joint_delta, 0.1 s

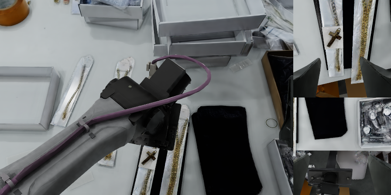R joints -10 86 111 -88 -5 -10, 274 -270 304, 45 1 -89, 3 -100 1, 87. L joints -37 108 91 -56 -2 -28, 308 -16 112, 26 -14 -96, -16 -98 10, 58. Camera 108 -15 703, 47 3 -88, 7 -100 0

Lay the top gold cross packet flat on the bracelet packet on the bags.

L500499499500500500501
